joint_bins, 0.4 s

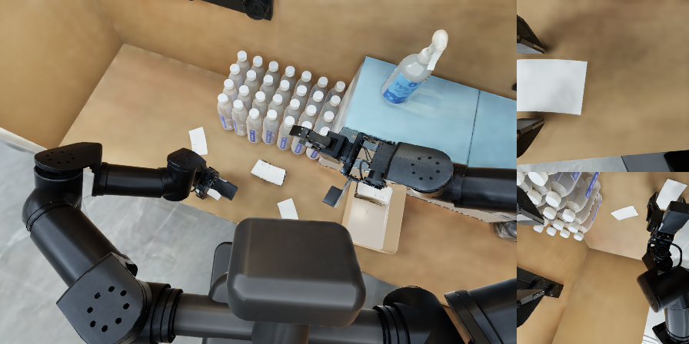R joints -137 -55 157 -141 15 12 -15, 390 -41 359, 44 84 -32, -13 41 90, 72. L joints -77 55 -124 -120 1 43 -44, 317 238 10, 0 0 -100, -91 41 0, 72. Camera 111 37 962, 28 2 -96, 8 -100 0

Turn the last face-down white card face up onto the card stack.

128 128 128 128 128 128 128 174 131 126 128 131 128 127 130 174
